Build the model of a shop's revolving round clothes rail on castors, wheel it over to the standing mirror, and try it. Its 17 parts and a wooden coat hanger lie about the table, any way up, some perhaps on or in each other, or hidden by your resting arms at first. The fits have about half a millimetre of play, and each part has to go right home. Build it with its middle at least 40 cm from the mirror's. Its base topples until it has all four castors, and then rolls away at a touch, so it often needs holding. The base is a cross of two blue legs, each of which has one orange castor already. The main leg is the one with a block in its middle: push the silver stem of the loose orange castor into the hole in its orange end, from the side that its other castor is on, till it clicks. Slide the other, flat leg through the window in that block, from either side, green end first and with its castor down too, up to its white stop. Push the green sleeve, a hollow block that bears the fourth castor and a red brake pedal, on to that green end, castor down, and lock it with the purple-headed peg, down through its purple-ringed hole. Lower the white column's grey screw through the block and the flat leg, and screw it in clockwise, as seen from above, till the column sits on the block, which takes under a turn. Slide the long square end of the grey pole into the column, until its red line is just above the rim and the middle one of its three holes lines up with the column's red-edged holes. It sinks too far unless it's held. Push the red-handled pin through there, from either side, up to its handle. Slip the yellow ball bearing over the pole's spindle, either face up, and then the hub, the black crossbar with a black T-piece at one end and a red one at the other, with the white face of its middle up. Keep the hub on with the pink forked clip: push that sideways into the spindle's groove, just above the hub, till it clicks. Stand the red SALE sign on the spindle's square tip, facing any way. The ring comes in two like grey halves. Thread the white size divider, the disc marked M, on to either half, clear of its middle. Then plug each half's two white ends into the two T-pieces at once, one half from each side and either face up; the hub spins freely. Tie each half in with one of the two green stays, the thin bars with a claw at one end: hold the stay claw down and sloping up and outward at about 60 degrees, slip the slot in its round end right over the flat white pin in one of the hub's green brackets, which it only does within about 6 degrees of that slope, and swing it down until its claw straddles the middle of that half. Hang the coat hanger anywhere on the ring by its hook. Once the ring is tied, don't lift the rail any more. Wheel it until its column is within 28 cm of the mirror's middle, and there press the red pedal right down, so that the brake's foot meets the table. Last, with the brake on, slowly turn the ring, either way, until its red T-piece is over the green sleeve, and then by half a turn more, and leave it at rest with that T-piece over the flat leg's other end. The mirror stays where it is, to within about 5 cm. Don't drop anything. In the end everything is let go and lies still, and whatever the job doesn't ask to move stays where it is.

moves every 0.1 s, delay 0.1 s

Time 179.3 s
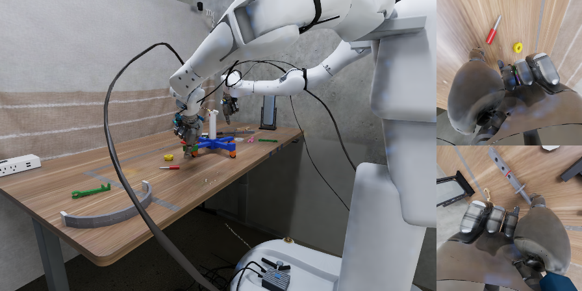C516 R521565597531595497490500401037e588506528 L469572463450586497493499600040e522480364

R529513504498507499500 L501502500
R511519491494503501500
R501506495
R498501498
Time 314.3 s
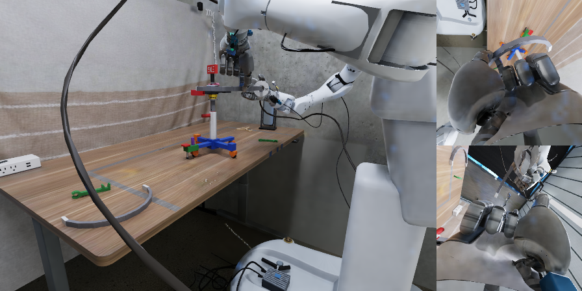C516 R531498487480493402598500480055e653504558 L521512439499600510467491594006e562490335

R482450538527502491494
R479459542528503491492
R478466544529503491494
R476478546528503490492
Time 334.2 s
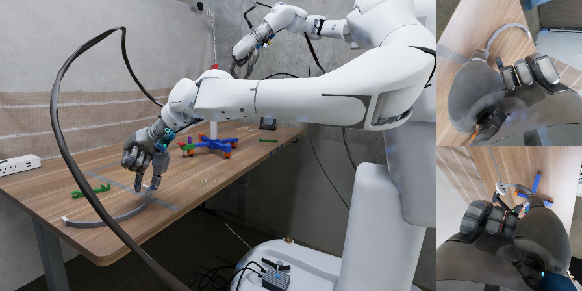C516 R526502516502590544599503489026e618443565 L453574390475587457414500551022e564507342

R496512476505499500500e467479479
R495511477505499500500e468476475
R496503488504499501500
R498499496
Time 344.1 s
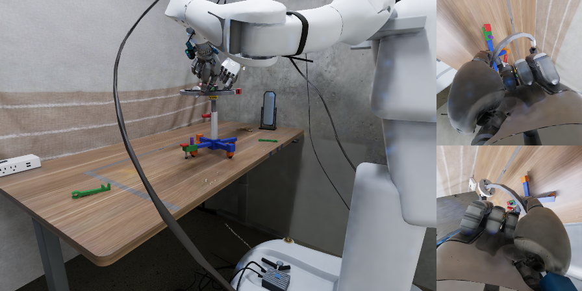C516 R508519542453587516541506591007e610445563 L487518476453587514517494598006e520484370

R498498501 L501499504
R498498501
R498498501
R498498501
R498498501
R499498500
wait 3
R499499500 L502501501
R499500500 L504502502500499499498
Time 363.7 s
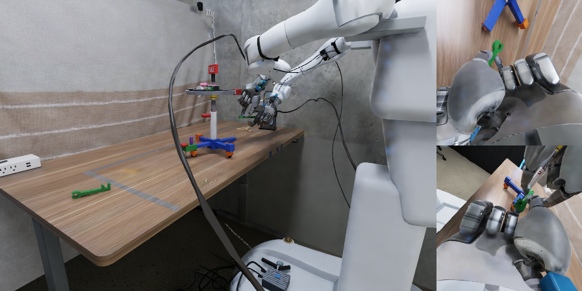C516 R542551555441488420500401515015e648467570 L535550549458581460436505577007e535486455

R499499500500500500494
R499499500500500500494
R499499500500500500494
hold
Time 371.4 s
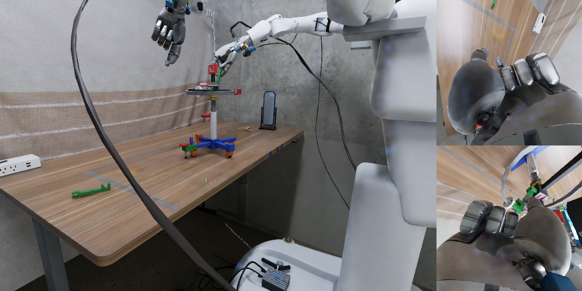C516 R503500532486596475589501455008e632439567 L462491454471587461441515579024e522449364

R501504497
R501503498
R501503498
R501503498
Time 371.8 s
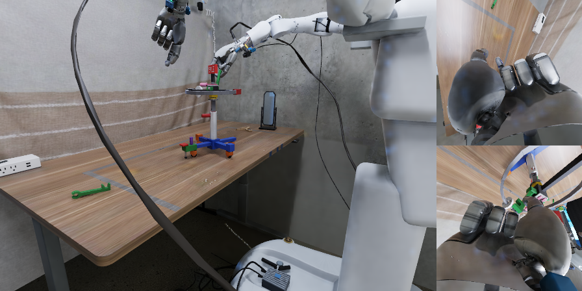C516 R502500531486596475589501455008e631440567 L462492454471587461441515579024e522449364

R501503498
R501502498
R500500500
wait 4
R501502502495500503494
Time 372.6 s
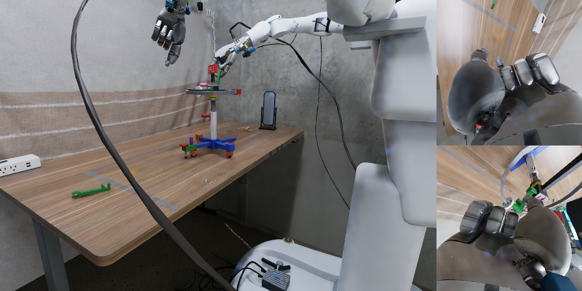C516 R502500531486596475589501455008e631440568 L462492454471587461441515579024e522449364

R502504504490500505494
R503506508489501504494
R503506508489501504494
R503506508488501505494
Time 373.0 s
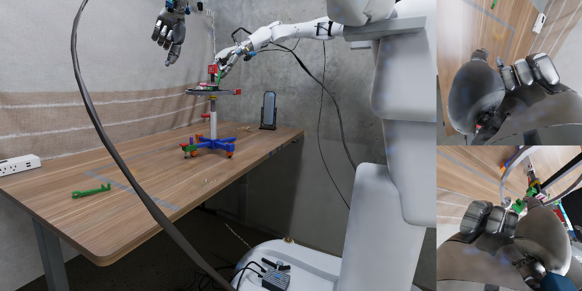C516 R503502532480590461590501456008e636446569 L462492454471587461441515579024e522449364

R502506509489502504494
R502506509489502505494
R502505508488501506494
R502507509489501504494
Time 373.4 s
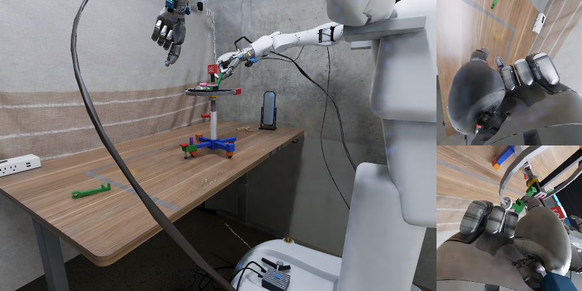C516 R504503533475582449590500456008e640451570 L462492454471587461441515579024e522449364

R502507509489501504494
R501506508488501505494
R501507509490502505494
R501507508490502505494
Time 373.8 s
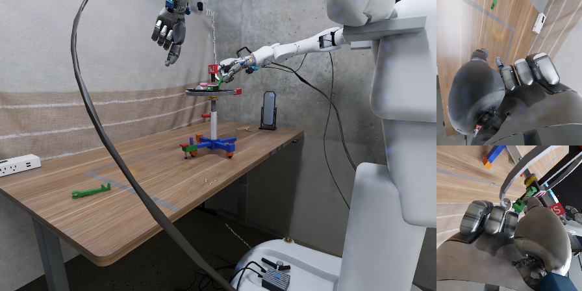C516 R505505535470571437590498456008e643457570 L462492454471587461441515579024e522449364

R502507507488501505494
R500500500500500500494
R500500500500500500494
R501496498
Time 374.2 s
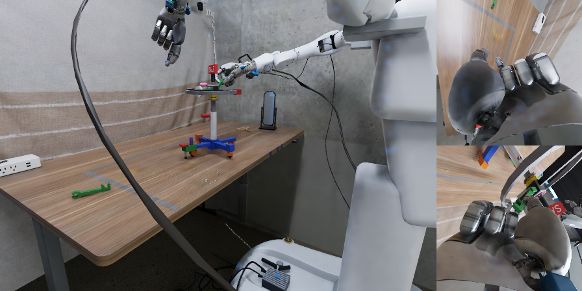C516 R505507535467565431590498456008e643460571 L462492454471587461441515579024e522449364

R500500502
R499498503
R499498503
R499498503
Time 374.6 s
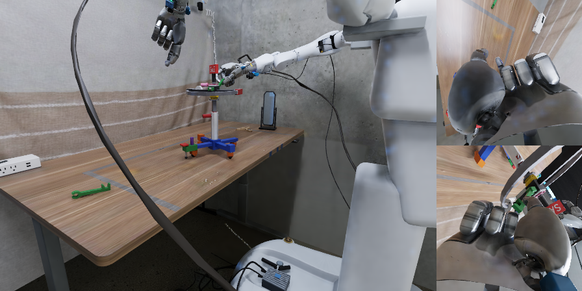C516 R505507535468563430590497456008e643461571 L462492454471587461441515579024e522449364

R499497502
R499497502
R499499503497501502494
R500501504494501503494
R500503505493501503494
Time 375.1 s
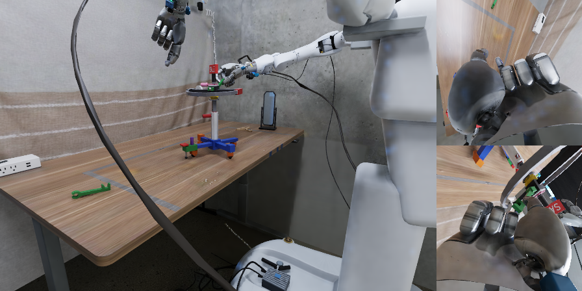C516 R506507535467561428590497456008e643461571 L462492454471587461441515579024e522449364

R499503504493501504494
R499503503493500504494
R499504503492500503494
R499504504492501503494
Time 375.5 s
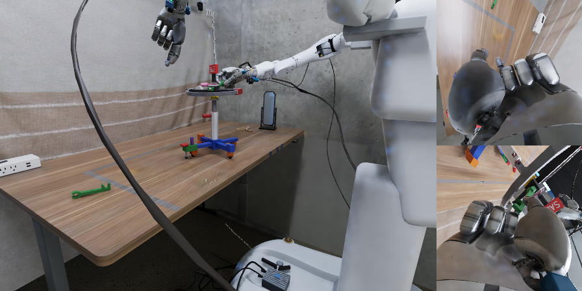C516 R506509536464550421590496457008e642466571 L462492454471587461441515579024e522449364

R499504503493501503494
R499503503493501504494
R499503503493500504494
R499504503493500503494
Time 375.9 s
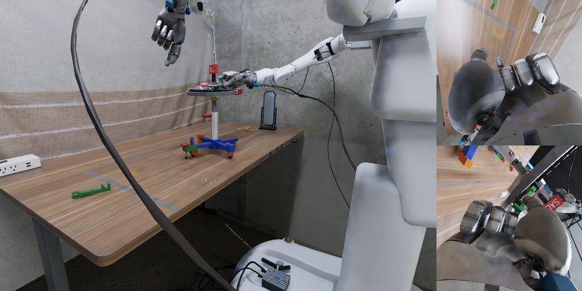C516 R506511536462541417590496457008e640469570 L462492454471587461441515579024e522449364

R499504502493501503494
R499503501493501503494
R499504502493500503494
R499504502493500504494
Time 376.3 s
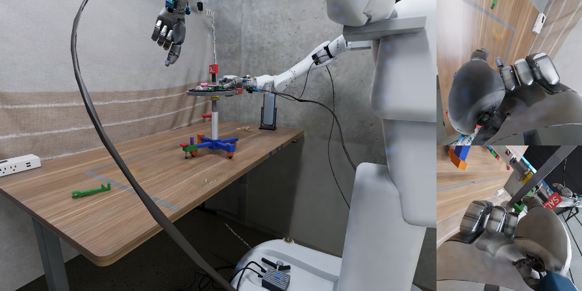C516 R506512537461531413590495458008e637474570 L462492454471587461441515579024e522449364

R499504502492501504494
R499502501495501502494
hold
R499498502
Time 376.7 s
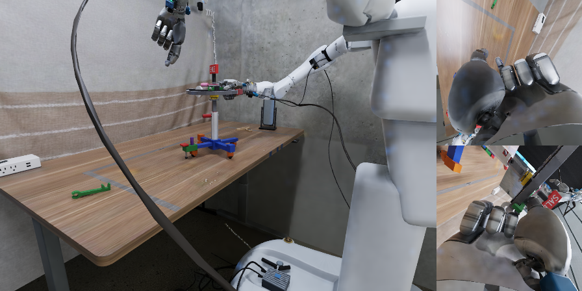C516 R506514537460522411590494458008e634478569 L462492454471587461441515579024e522449364

R499498502
R499498501
R499498501
R499498501
R499498501
R499498501
R499498501
R499498501
R499498501
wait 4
R500500500
R500501500
R500501500500500500518
R500501500500500500518
R500501500500500500511
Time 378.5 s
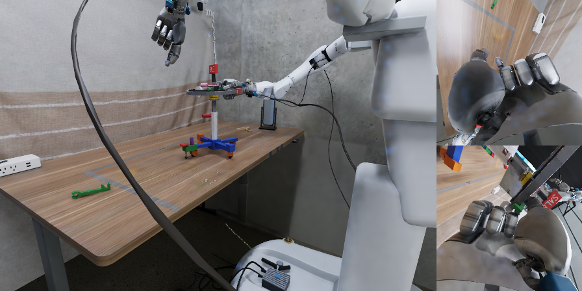C516 R506514537459522411590495457015e634478569 L462492454471587461441515579024e522449364

R501502500
R501503499
R501503499
R501503499
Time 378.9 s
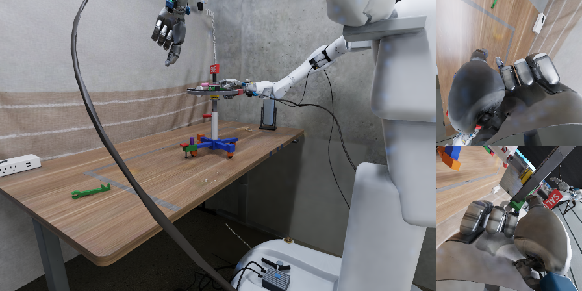C516 R505513537459522411590495457021e634478569 L462492454471587461441515579024e522449364

R501503499
R501503499
R501503499
R501503499
R501502499
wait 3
R506497512 L482515491500500503500
R511493524 L464531482499500505500
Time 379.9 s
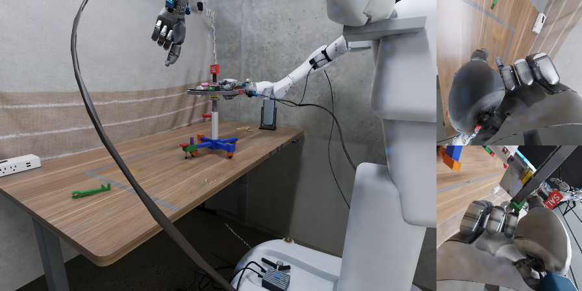C516 R506514537460522411591495458021e635478569 L461492454469587462441514579024e522450363

R511489535 L459543474498499504500
R511488534 L461545475498499503500
R510484529501502502500 L464546475498499504500
R508481525500502504500 L465548475498500504500
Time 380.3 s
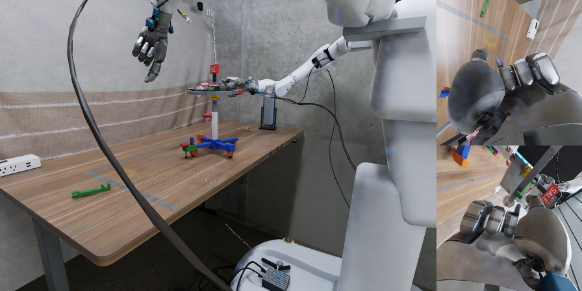C516 R511510549460522411590494458021e638477570 L442509444461583460440510579024e522455362

R502472511500501508500 L470552476498500504500
R498467499500501510500 L472554475497499505500
R492457483499500514505 L477556476497500505500
R487449472499500518505 L479558476498500505500
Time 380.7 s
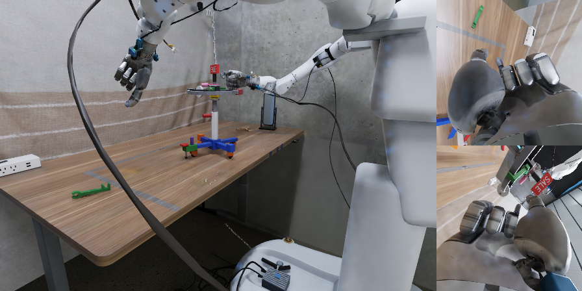C516 R511498550456516412590507456023e638476570 L429528436454578458440507580024e522461362

R485445464498499519500 L483560476498499505500
R485447462498499519500e481509497 L486561476497499505500
R485449464498500518500e479510496 L490561478497500505500
R486449467497500518500 L492561480498500506500e502527501
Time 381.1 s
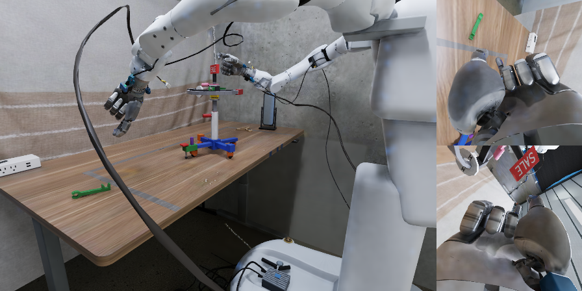C516 R505479537453505412586527456025e633477569 L422548428447573457440503580024e522467362

R492469480498499510500 L496557483498500505500e502527502
R497489493499499503500 L499553485498500504500
R499499502 L499544489499500504500
R500499502 L501541490499500504500
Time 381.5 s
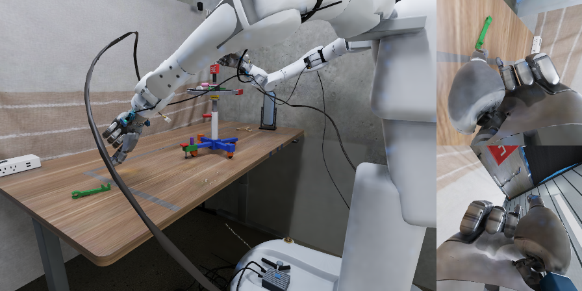C516 R503469530454498411582536456025e627479568 L420568423441568456440500580024e522476363

L502526493
L503512496
hold
L498498500
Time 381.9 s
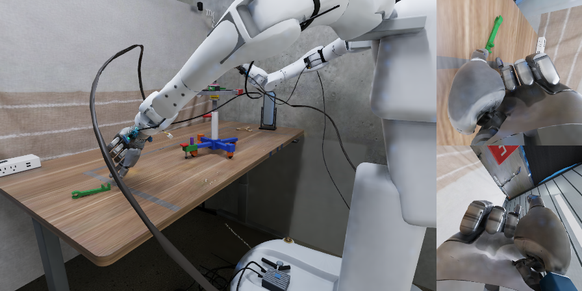C516 R503469530454498411582536456025e627479568 L420577421439566455440499580024e522480364

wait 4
L492504495
L486508490
L490508489
L493509490
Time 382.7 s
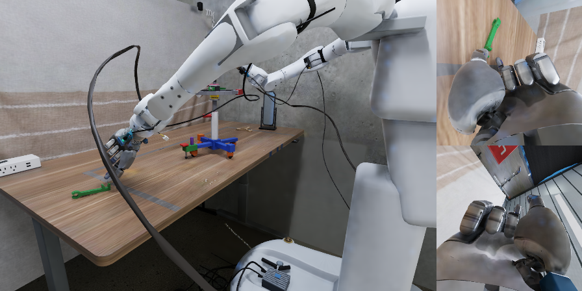C516 R503469530454497411582536456025e627479568 L417578419439565456440498580024e521481366

L493510493
L494510492
L495509492
L497509494
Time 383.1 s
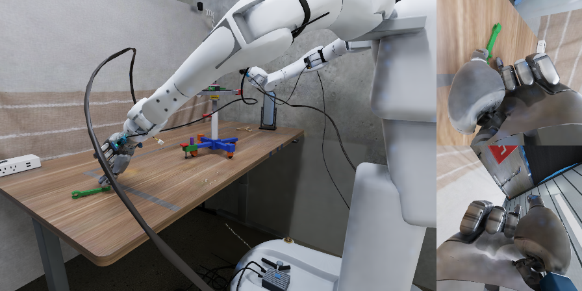C516 R503469530454497411582536456025e627479568 L413581416439565456440498580024e520483369

L497508494
L498508495
L499506496
L501506497
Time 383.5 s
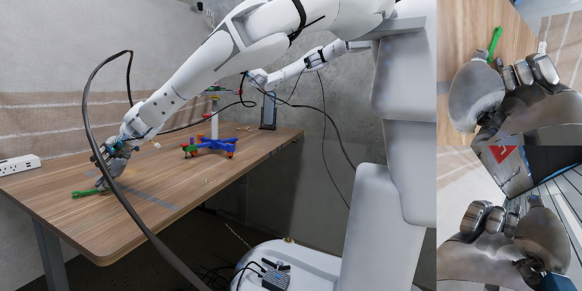C516 R503469530454497411582536456025e627479568 L411582415439565456440498580024e519484371

L502506498
L502506499500499499489
L501506499500499500489
L501504499499500500483
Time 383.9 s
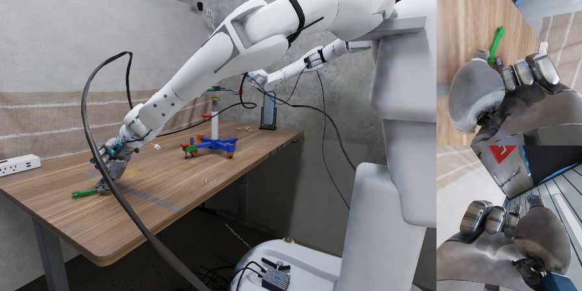C516 R503469530454497411582536456025e627479568 L411584415439566455440498580017e519485371

L502503498499500499487
L501503498
L501503498
L502502499
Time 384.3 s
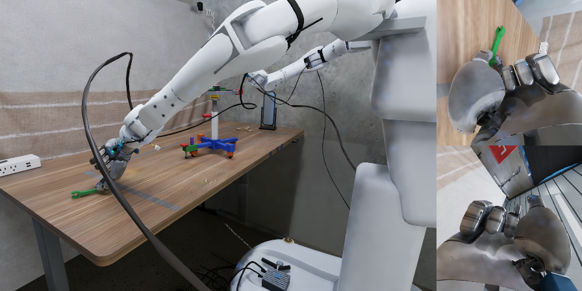C516 R503469530454497411582536456025e627479568 L411584415439565455440499580007e519485372

L502502499
L502502499
L502503499
L502503499
L502502499
L502502499
L502502499
L502502499
L502503499
L502502499
L502502499
L502494500
L502485501
L503476504
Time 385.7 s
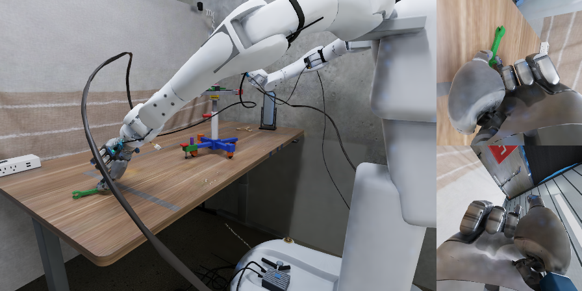C516 R503469530454497411582536456025e627479568 L412583415440566455440500580007e519484371

L504471507
L502480507
L499491505
L499498501
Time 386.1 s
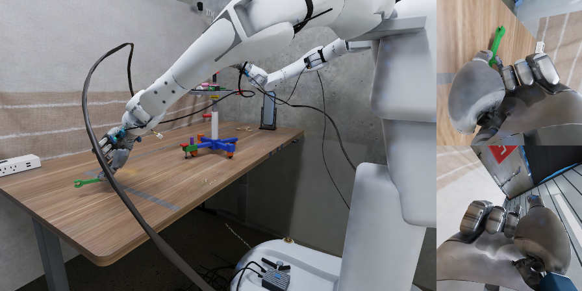C516 R503469530454497411582536456025e627479568 L414576416440566455440500580007e520480367

L499498500
L499498500
L499498500
L499498500
L498498500
L498498499
L498498499
L498498500
L498498500
L499498500
L499498501
L499498501
L498498500
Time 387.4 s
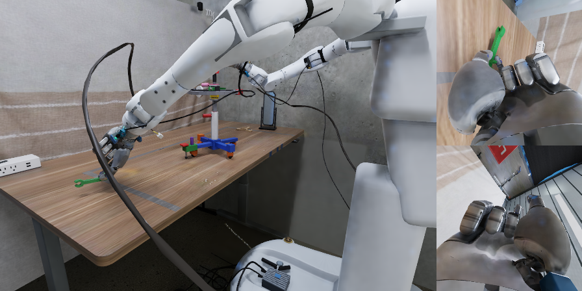C516 R503469530454497411582536456025e627479568 L414576416440566455440500580007e520480367

L498498500
L498498500
L498498500
L498498500
L498498500
L499498501
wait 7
L509482510507501496497
L519464521514501491497
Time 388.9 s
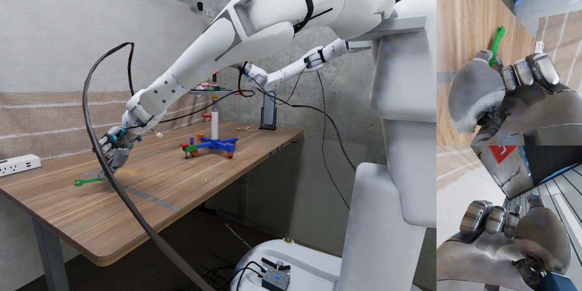C516 R503469530454497411582536456025e627479568 L415575417441567456440499580007e521479366

L520452528517502490497
L521452531517503490497
L523454530517502489497
L523455529517502489497
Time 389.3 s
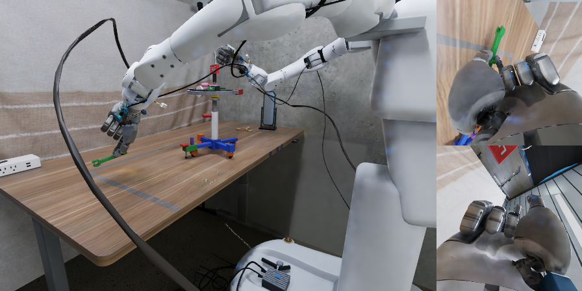C516 R503469530454497411582536456025e627479568 L424558428452584475440490580007e524473360

L523456529517502490497
L523457529517502489497
L524458529517503489497
L523458528517502489497
